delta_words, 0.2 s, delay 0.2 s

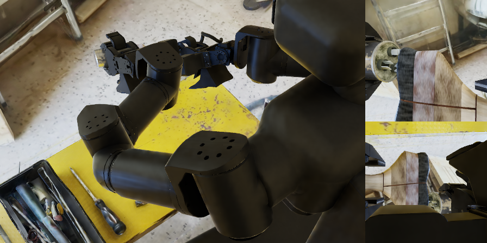R -50 1027 920, -80 49 35, -20 -76 62, 45. L -208 998 906, -53 58 62, 18 79 -59, 51. Camera 1168, 0 82 57, 100 0 0

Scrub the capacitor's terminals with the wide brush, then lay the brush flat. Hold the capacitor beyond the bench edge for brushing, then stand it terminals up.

R left 15 up 74 away 56 tipaway 1 tipleft 1 close 45 L right 0 tipaway 0 close 42
